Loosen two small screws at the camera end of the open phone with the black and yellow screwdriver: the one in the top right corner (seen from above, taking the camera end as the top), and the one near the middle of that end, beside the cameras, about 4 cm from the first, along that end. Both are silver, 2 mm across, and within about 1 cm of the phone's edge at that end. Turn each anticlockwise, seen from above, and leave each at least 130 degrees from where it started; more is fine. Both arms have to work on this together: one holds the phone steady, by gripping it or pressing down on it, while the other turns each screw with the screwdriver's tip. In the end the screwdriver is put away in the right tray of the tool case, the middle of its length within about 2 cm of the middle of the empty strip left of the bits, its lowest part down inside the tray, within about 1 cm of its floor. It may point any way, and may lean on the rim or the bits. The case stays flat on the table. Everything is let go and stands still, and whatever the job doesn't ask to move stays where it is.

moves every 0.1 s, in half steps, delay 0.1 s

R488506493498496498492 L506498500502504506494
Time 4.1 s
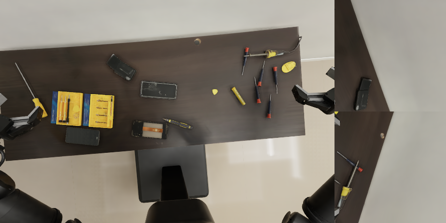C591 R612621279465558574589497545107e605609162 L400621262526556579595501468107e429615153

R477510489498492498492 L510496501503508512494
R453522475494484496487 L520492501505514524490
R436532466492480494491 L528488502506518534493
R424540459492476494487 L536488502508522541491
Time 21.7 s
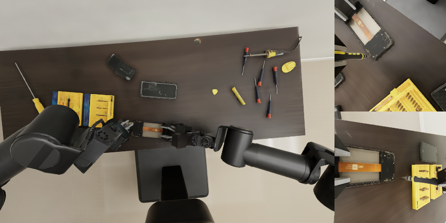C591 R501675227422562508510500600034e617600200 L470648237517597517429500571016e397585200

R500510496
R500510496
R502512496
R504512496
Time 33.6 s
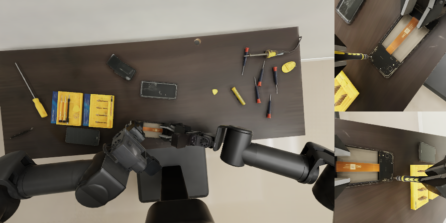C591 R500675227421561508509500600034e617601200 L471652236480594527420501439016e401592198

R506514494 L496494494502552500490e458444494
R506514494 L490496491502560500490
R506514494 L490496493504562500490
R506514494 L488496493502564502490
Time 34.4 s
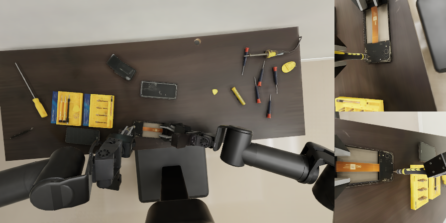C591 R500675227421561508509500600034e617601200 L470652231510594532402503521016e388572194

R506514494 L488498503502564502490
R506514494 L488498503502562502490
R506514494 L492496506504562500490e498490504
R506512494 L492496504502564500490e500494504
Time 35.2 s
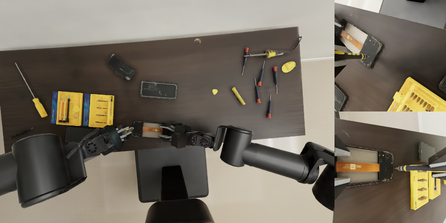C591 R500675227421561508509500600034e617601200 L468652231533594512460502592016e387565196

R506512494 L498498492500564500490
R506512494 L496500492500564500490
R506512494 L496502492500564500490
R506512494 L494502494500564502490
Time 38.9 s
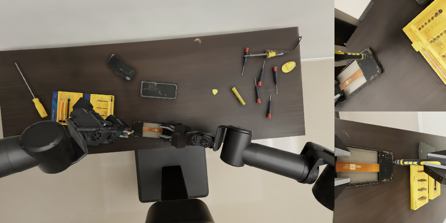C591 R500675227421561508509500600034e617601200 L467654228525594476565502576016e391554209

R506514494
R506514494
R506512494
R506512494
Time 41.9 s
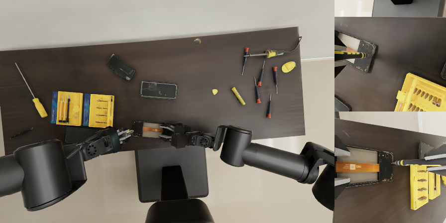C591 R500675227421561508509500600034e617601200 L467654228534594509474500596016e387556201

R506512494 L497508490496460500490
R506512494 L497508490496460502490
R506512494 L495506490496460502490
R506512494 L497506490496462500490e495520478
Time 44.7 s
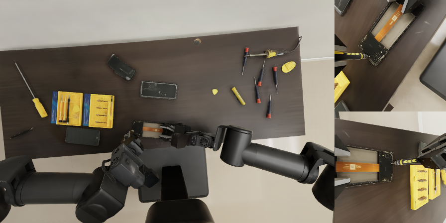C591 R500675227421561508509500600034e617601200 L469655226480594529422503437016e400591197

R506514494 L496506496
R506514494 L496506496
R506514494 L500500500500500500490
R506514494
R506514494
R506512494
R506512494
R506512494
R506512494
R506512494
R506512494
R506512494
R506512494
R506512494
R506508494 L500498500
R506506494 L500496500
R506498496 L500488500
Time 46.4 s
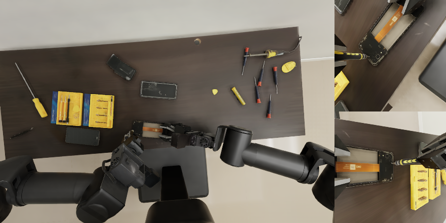C591 R500675227421561508509500600034e617601200 L469654226480594529423503437016e400591197

R506490496 L500482500
R508480500 L500478504
R510472507 L498478504
R531470514502504502500 L489478509506492492490
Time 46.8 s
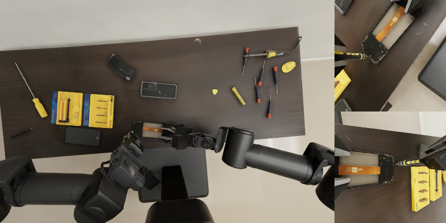C591 R501672226422562507509501600034e619599200 L469652225480594528423502437016e399590197

R549468517 L483480515513486485490
R567470518500506500500 L471484518520476475490
R571466518500508502500 L463488520522470469490
R575468519500508502500 L453490521522466467490
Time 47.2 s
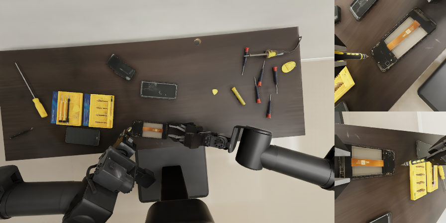C591 R512666229421561509512501599034e627590199 L465648229489592537433520429016e394586191

R573470518500506502500 L453490521524464467490
R573468518502506502500 L453488521524464467490
R575468519502508500500e535436478 L455490519522466465490
R575470517500508500500 L453488521524466465490
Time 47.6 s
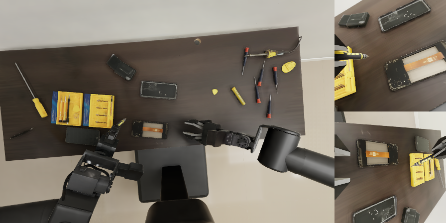C591 R527659233421559514517501598034e635577196 L457647234501586552460548422016e387577179

R573470516500506502500 L453486521524464467490
R561476514 L455486523524464467490
R551482511500504500500 L454482529526464465490
R528490506 L454486529522462461490e485430483
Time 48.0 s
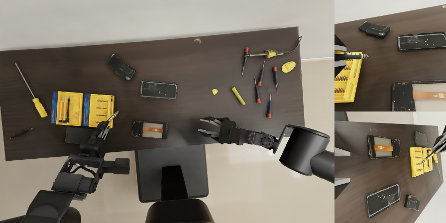C591 R540653236420558517521501598034e640566194 L448646237507576565492565425016e383566173

R514498503 L450488529521456457490e487430485
L446496527513450455490e491438487
L448502525507450454490e495450490
L455508521500456460490
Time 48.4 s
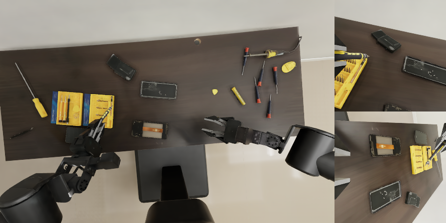C591 R542652237421558517522501598034e641563194 L442646240509568573532567433016e381556170

L463516510496462462490
L467516508498464462490
L466520504496464462490
L468522502494464462490
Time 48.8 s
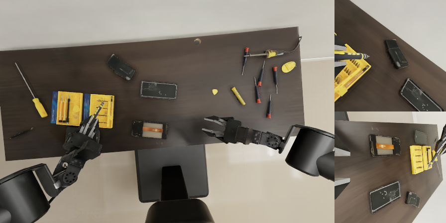C591 R542652237421558517522501598034e641563194 L436649242508567574568550447016e381551168

L468520504496464462490
L468520502496464460490
L470522500494464460490
L472522500494466460490
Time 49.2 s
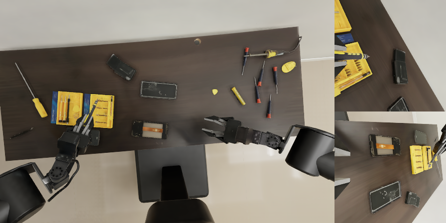C591 R542652237421558517522501598034e641563194 L430653243509567574591525467016e381551168

L476522503496466460490
L474522500496466462490
L478520501496468464490
L484516499496478474490
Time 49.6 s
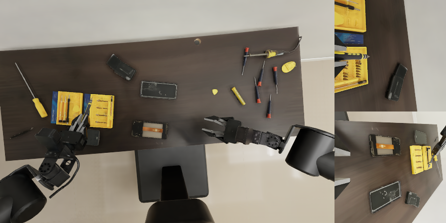C591 R542652237421558517522501598034e641563194 L424656244509566574600496492016e381554168

L492510500497486482490
L498504502500492492490
hold
hold
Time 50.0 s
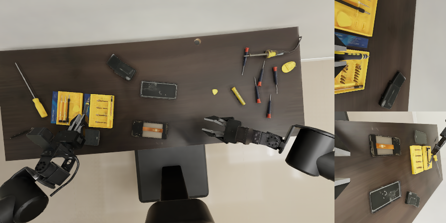C591 R542652237421558517522501598034e641563194 L422658244509566574599485501016e381556168

hold
hold
L502504500
L504508500
L504508500
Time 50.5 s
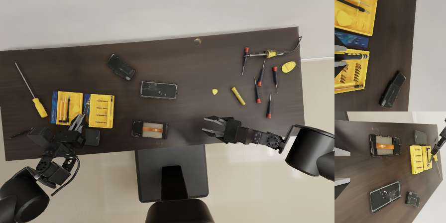C591 R542652237421558517522501598034e641563194 L423659244509566575599485501016e381556168

L502508502
L502508502
L504510502
L504510500
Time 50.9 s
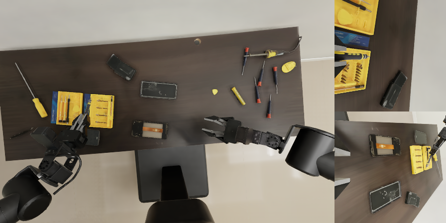C591 R542652237421558517522501598034e641563194 L423660244509566575599485501016e382558169

L502510500
L502510500
L502510500
L502510500
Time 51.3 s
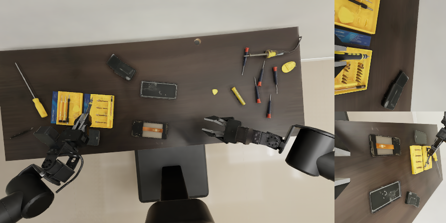C591 R542652237421558517522501598034e641563194 L424662245509566575599485501016e382560169

L500512500
L500508500
L500508500
L502508500
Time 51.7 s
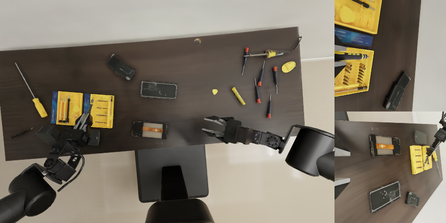C591 R542652237421558517522501598034e641563194 L424664245509566575599485501016e382562170

L502510500
L502512500
L500508500
L502506498
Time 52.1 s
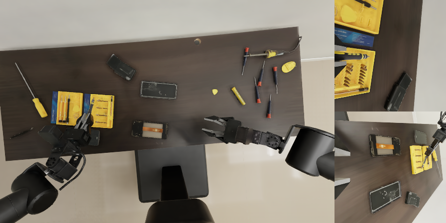C591 R542652237421558517522501598034e641563194 L424666245509566575599485501016e382563170

L502508500
L502508500
L500508500
L500510500
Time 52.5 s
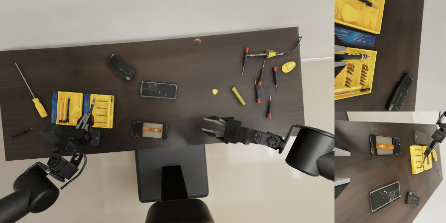C591 R542652237421558517522501598034e641563194 L424668245509566575599485501016e383565170

L502510498
L502506498
L500500500
hold
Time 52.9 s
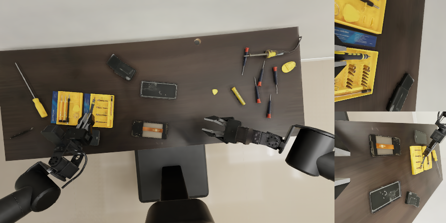C591 R542652237421558517522501598034e641563194 L424669245509566575599485501016e383566170

hold
hold
L500500500500500500514
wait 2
L500498500500500500496
L500498500500500500495
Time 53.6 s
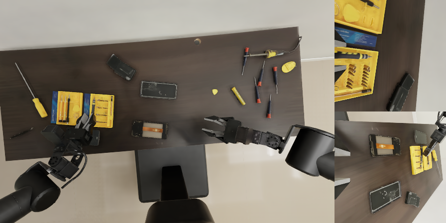C591 R542652237421558517522501598034e641563194 L424669245509566575599485501027e383565170

hold
L500492500
L500486500
L496470500500502502500
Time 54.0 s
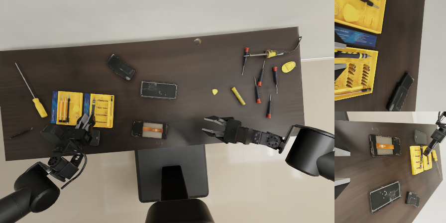C591 R542652237421558517522501598034e641563194 L424668245509566575599485501023e383564170

L494458502502504502500
L480450503504514504509
L472452500504522508509
L456452499503528514512
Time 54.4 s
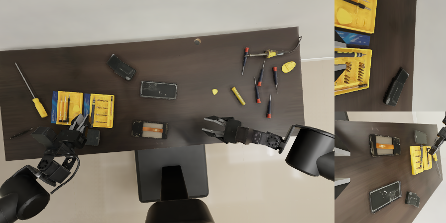C591 R542652237421558517522501598034e641563194 L422660244513566574599487494028e381556168

L456452499503532512507
L450456499503530514507
L450460499505530514500
L464470500503522510500
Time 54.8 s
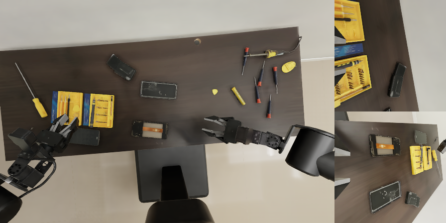C591 R542652237421558517522501598034e641563194 L414651243525566571596495471038e381544165

L472478502502514508500
L490490501502508504500
L492496504
hold
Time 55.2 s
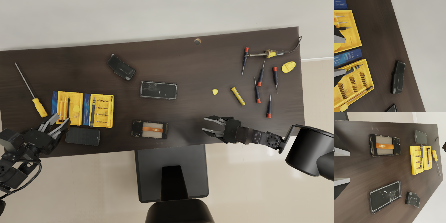C591 R542652237421558517522501598034e641563194 L409648243528566570593500463040e382539163

hold
hold
hold
hold
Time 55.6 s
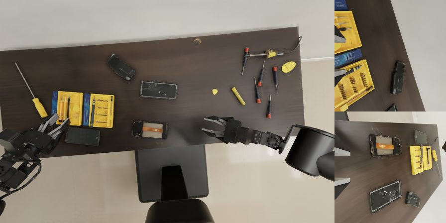C591 R542652237421558517522501598034e641563194 L409648243528566570593500463040e382539163

hold
hold
hold
hold
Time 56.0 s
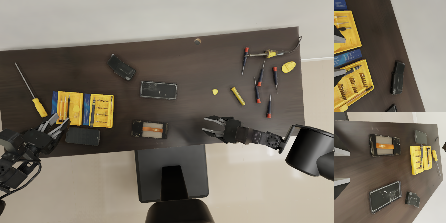C591 R542652237421558517522501598034e641563194 L409648243528566570593500463040e382540164

hold
hold
hold
hold
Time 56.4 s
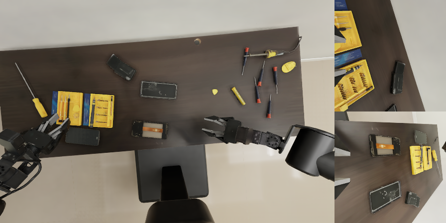C591 R542652237421558517522501598034e641563194 L409648243528566570593500463040e382540164

done
